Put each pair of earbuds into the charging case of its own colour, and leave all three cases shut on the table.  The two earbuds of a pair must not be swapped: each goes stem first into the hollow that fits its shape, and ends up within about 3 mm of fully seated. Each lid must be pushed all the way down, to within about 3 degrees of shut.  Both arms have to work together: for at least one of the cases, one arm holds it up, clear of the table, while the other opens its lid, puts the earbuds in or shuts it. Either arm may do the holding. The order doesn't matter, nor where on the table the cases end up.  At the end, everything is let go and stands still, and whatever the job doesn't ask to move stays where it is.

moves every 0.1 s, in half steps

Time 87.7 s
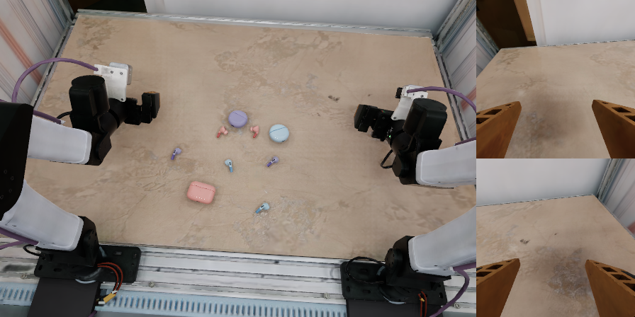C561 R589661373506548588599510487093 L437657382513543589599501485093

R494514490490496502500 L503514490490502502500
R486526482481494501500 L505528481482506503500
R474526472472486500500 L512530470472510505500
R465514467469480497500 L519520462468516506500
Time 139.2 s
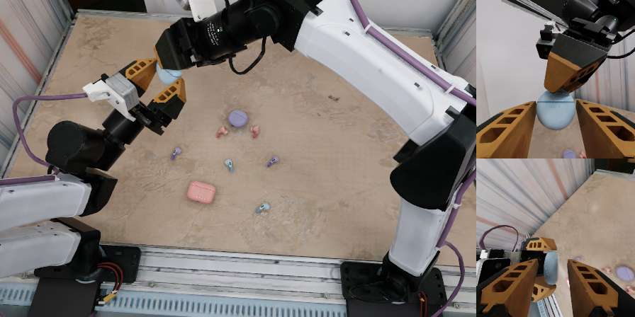C561 R471603353423562516554550567040 L471606352562462568576508436049

R503496490500498500500
R501496491
R501494493
R501494493500500500495
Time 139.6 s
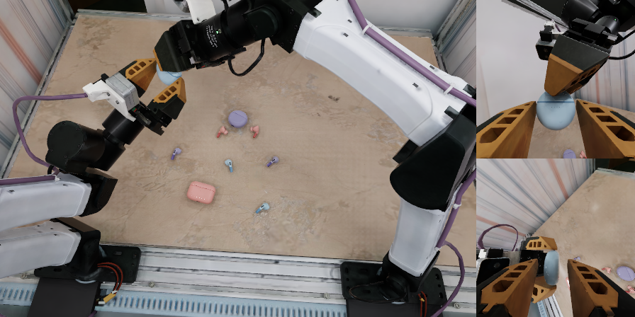C561 R470604353423562515554550567039 L471606352562462568576508436049

R501496493500500500495
R504496494500500500491
R504496494500500500493
R505496496
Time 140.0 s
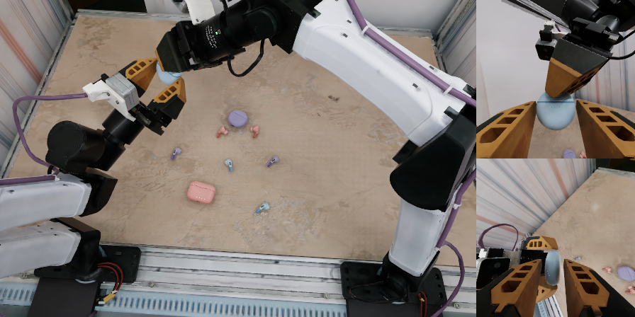C561 R470604352423562515554550568029 L471606352562462568576508436049

R505496496
R505494496
R503494497
R503492497
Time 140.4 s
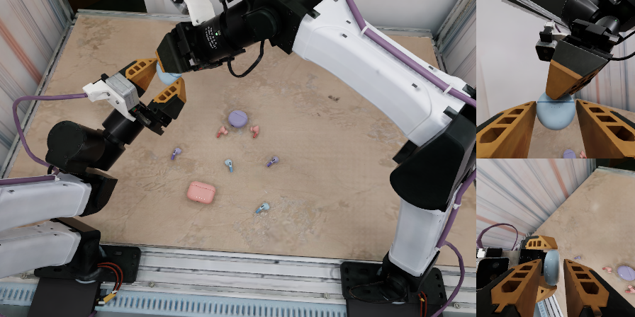C561 R470604352423562515554550567029 L471606352562462568576508436049

R503492497
R503492497
R503492497
R503494497
R501498497
hold
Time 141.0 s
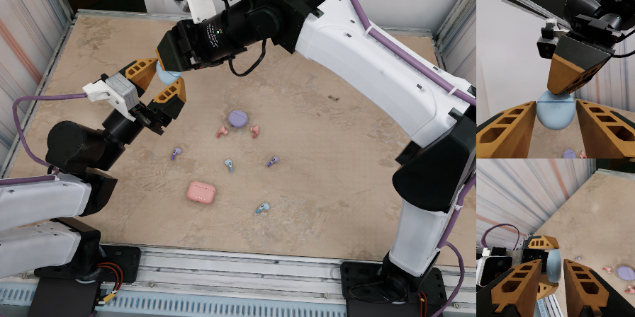C561 R471603352423562515554550568029 L470606352562462568576508436049

hold
R500504500
R501504502
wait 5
R501504502499500498495
R501502502499500498495
R501502502499500498495
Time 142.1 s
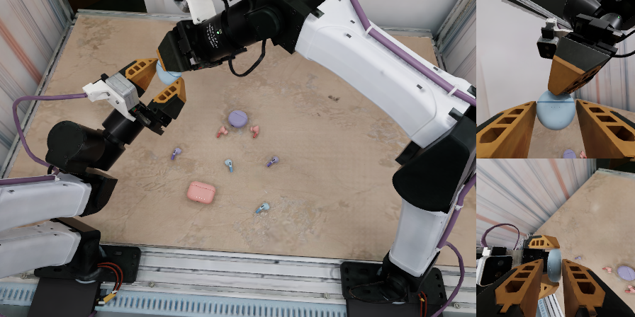C561 R471603352423562515554550568024 L470606352562462568576508436049

R501502502499500498495
R500502500499500498495
R499500498500500500495
R499500498500498500495
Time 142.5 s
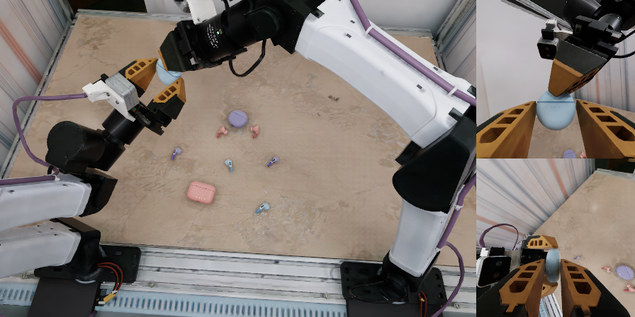C561 R471603352423562516554550568019 L470605352562462568576508436049

R499500498500498500495
R499500498500498500495
R501500502493498505508
R504498505487498510500
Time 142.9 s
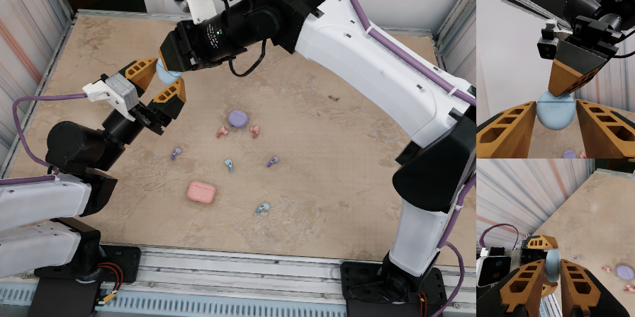C561 R471603352423562516554550568019 L470605352562462568576508436049

R504498505478496520500
R501498504468494528500
R502500506461494533500
R501496504459494538500
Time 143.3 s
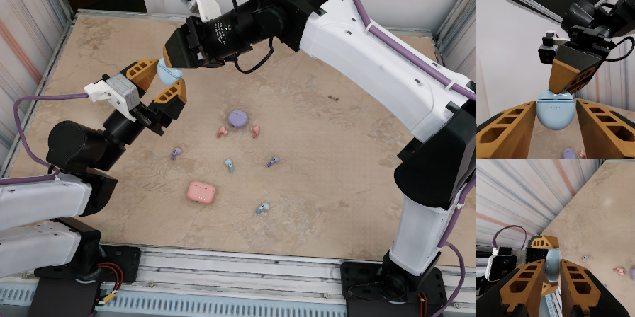C561 R471604353417555505546564561019 L471606352562463569576508435049

R501492502457496539500 L499494498
R501488502458496540500 L499490496
R503484501458496540500 L499488496
R501484502458494540500 L499488496
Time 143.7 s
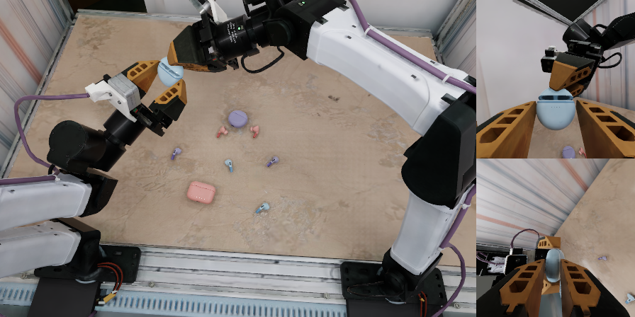C561 R472605353409540494533582547019 L471607352562464569576507435049

R501484502458494540500 L499488496
R501484502460494540500 L499488496
R503484501461494537500 L500488496
R503484501463496536500 L500488496
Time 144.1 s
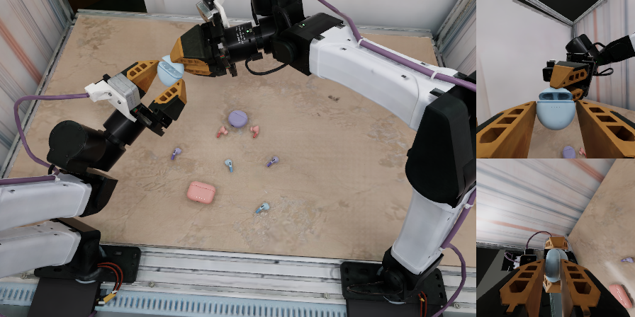C561 R472605354403521485516594530019 L470607352562464570576507436049

R503484503466496533500 L500488496
R503484503469496530500 L500490496
R503486503475498525500 L501490497
R504492505480498521500
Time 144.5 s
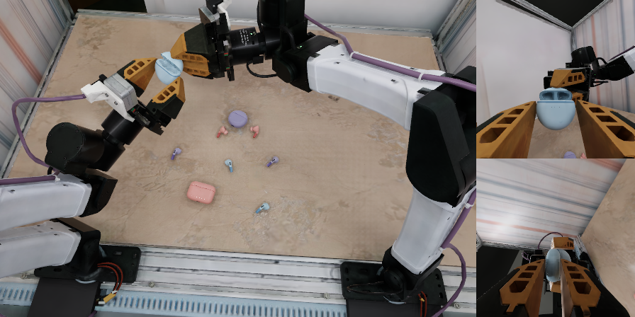C561 R472602353402506482503598517019 L470604351561460568576509436049

R502500506486498514500 L503506503
R503504507490500508500 L502510506494500502500
R504508509493500505521 L503514507493500503500
R504512509495502504521 L505518507493500503500
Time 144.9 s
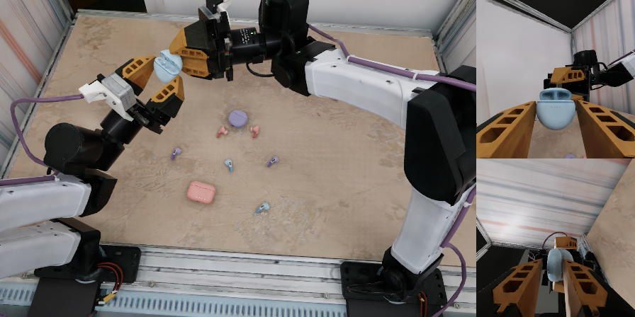C561 R472600353402502480499599514033 L470604351561459568576509436049

R502514510496502501512 L505516507493500503500
R503518512 L502512506
R503518512 L501508504
R502512510 L501504502
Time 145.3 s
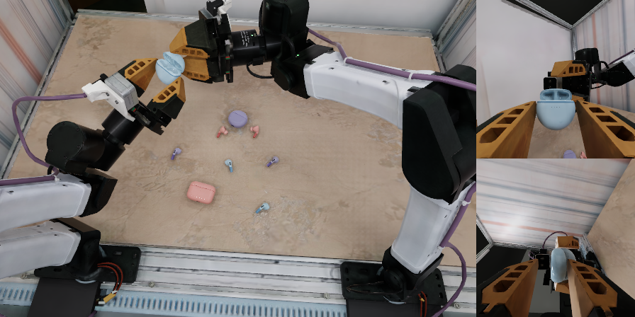C561 R472602353402501480499599512039 L470605352562462569576508436049

R501506508
R500500504
hold
hold
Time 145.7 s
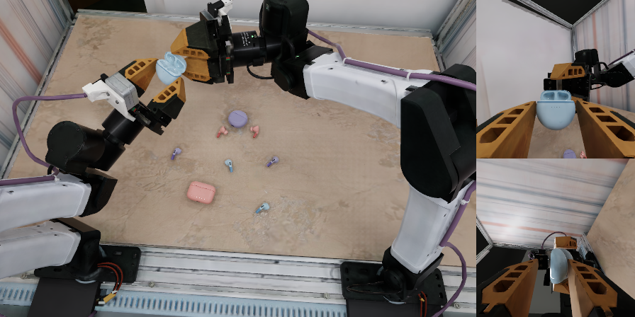C561 R472603354402501480499599511039 L470606352562462569576508436049

hold
R504496505
R507496508501504502500
R518500523495508498500
R527506535491512495500
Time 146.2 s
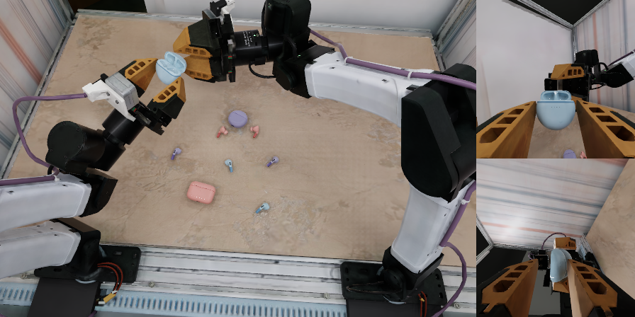C561 R474603355402501482499599511039 L470605352561462569577508436049

R536522548488522486500 L498500501
R540538553484528476500 L496500501
R539558543488530466500 L494498500
R536564531498528458500 L489494500
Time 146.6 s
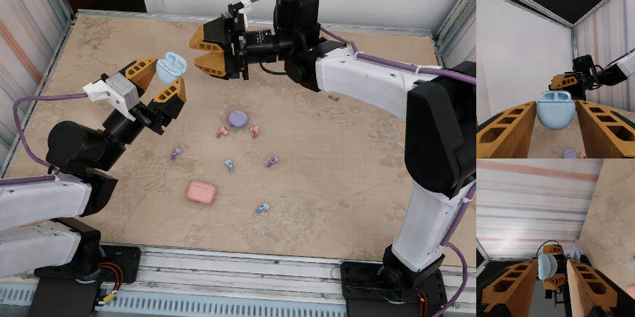C561 R480611364401511494511599503039 L470606352561462569577507436049

R535568512507524452500 L488492498501500497500
R535562501512518448500 L488490496
R535552490515512447495 L489490494
R533546485515508447495 L489488494501500497500
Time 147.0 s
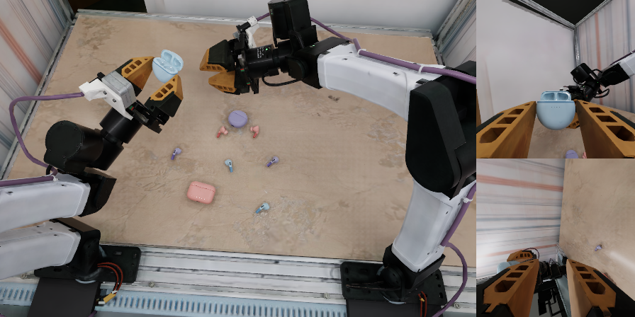C561 R484627366407536503536593500036 L468605352560461570578507438049

R529548475514502445495 L491492495
R529554469509498442500 L493494494501502497500
R520556460507494441500 L491496495
R516564453504490440500 L491496495
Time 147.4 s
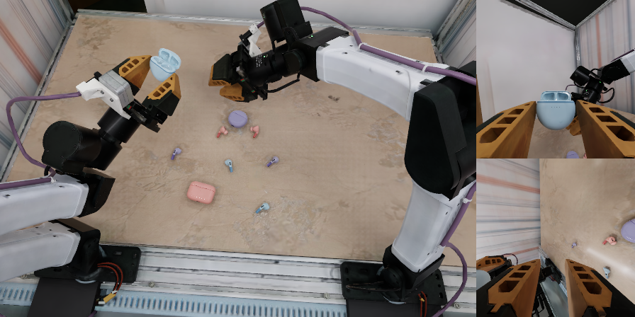C561 R488635365419558507558581502033 L468604352559461571579507438049

R517578450500488440500 L491496495
R521590451496488437500 L493494494
R526592451494488436500 L494494491
R527586450494486436500 L496494491
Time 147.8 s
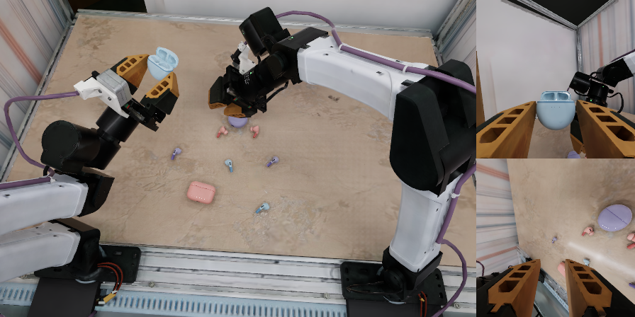C561 R490648360437578503578563504033 L467604353558460571579506439049

R527574448496484437500 L496494491501504497500
R529568448496482437500 L496496491
R530562447497482439500 L496496491
R533558448496482441500 L497498493
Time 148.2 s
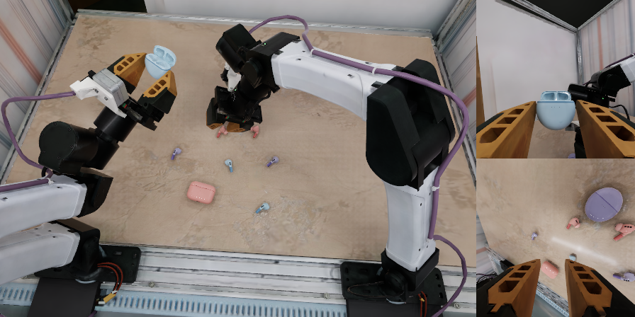C561 R491658355458591499591541509033 L466603352557459571579506439049

R530538458497486456500 L500504496
R532530461496486458500 L502510499
R530524462497484460500 L502510499
R523518467497486467500 L500508500
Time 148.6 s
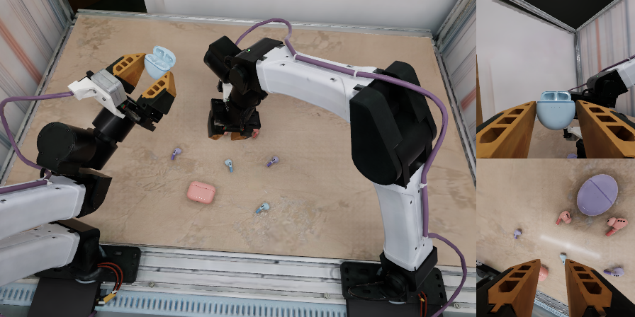C561 R493663352473596498595527513033 L466603352558459570578506438049

R523520461497484465500 L500506500
R524518462496486467500
R522514468496486469500
R523512467497486471500
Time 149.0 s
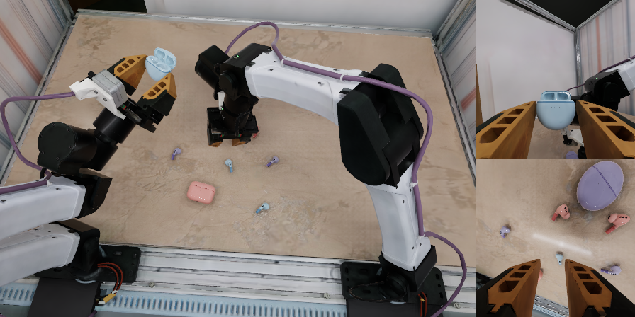C561 R494666350482598498597518517033 L466604352559460570578505438049

R523512467496486469500
R522508468496488474500
R520506468497488475500
R520506468495488476500
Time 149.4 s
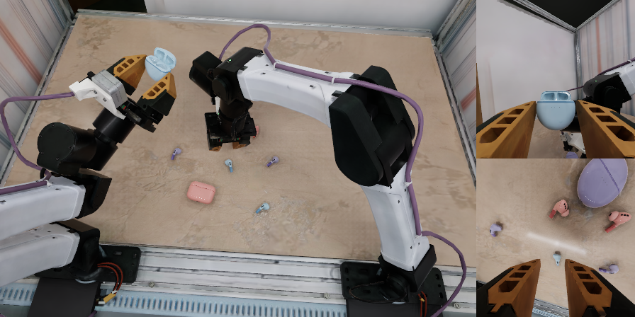C561 R494668349488599498597512520033 L466603352559460570578506438049

R520504470496490478500
R519504471494490479500
R519502471494492481500
R517498474493492483500
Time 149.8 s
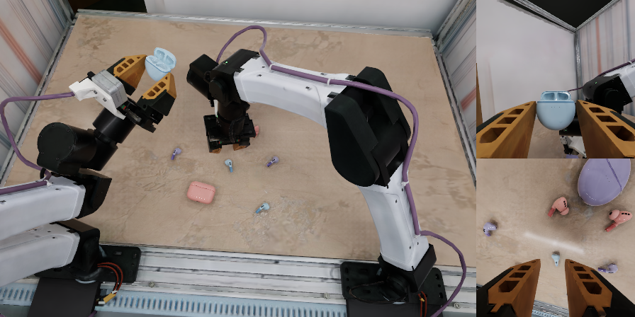C561 R495669349491600498597509521033 L466603352559460570578506438049

R517496474494492485500
R516496474494492485500
R516496474494492485500
R516498476495494487500
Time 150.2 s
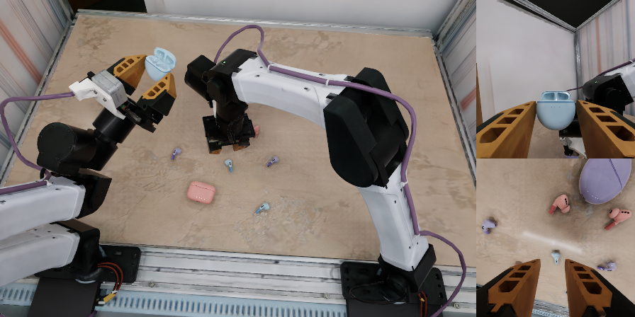C561 R495669348493600498597507523033 L466603352559460570578506438049

R516500481496496489500
R516502485494498491500
R512500493496500495500
R507500495
